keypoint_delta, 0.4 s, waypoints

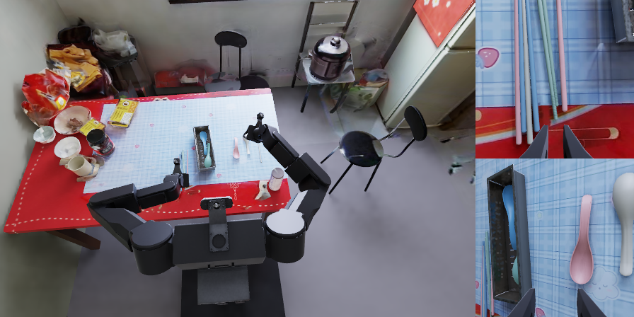R 35 1085 758, -55 74 38, 82 57 7, 29. L -290 1170 552, 0 90 44, 100 -2 5, 10. Camera 1259, -1 87 50, 100 1 0

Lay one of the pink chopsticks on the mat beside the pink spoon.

R503500500504503502496498501 L472514453494503494503502495
